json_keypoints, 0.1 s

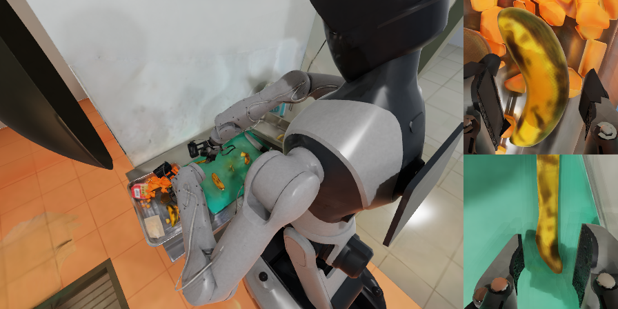R 469 171 27, 24 36 -90, 93 -34 11, 38. L 397 364 37, 49 9 -87, 19 -98 1, 53. Camera -110 461 859, 49 -39 -78, -62 -79 0
{"right": {"points": [440.1, 128.7, 135.7, 441.6, 181.4, 24.0, 495.9, 161.5, 30.5]}, "left": {"points": [338.6, 353.9, 141.0, 404.2, 328.7, 37.2, 390.4, 400.0, 36.6]}}

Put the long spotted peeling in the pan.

{"right": {"points": [440.5, 129.0, 132.6, 442.2, 181.7, 21.0, 496.1, 162.1, 27.4]}, "left": {"points": [338.6, 354.0, 140.9, 404.2, 328.8, 37.1, 390.4, 400.2, 36.4]}}
